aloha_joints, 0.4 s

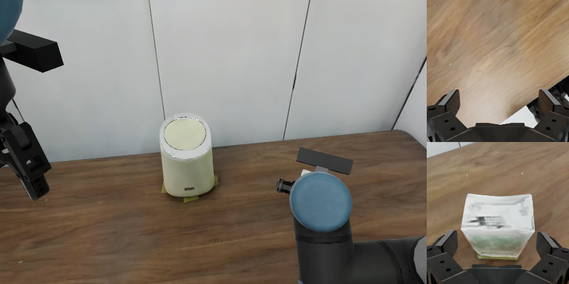R joints -184 -87 150 -194 -109 20, 432 -226 70, 60 -37 -71, -52 -85 0, 85. L joints -203 -115 105 -78 -89 17, 326 258 308, -3 3 -100, -64 -76 0, 85. Camera 41 51 569, 77 -11 -63, -15 -99 0
[-3.542, -2.008, 1.834, -1.358, -1.558, 0.295, 1.00, -3.213, -1.518, 2.619, -3.394, -1.898, 0.353, 1.00]

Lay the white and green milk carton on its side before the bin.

[-3.542, -2.008, 1.834, -1.358, -1.558, 0.295, 1.00, -3.219, -1.477, 2.609, -3.430, -1.906, 0.351, 0.65]
